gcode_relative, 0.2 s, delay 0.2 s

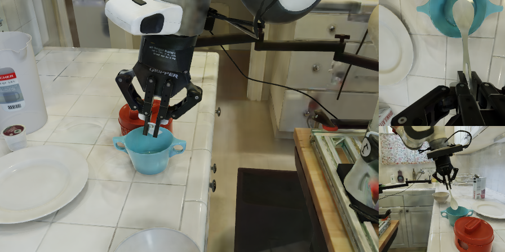R 462 101 151, 22 1 -98, -98 5 -22, 12. Camera 386 577 465, 3 -84 -55, -100 -3 0

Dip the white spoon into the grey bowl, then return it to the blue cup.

G91 G1 X1.2 Y-2.2 Z-7.7 A-0.5 B0.8 C-0.1 S0.0
